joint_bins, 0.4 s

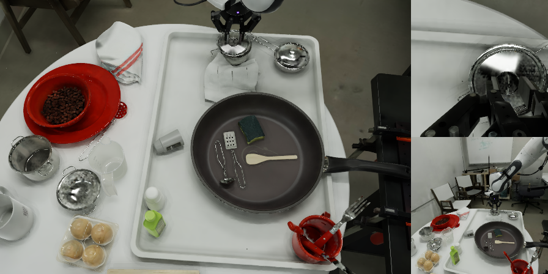R joints -48 51 16 -92 -20 140 -118, 568 -382 64, 0 -1 -100, -99 -12 0, 30. Camera 557 303 785, 6 -45 -89, -99 -13 -1

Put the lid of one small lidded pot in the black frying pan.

128 128 128 128 128 128 128 0
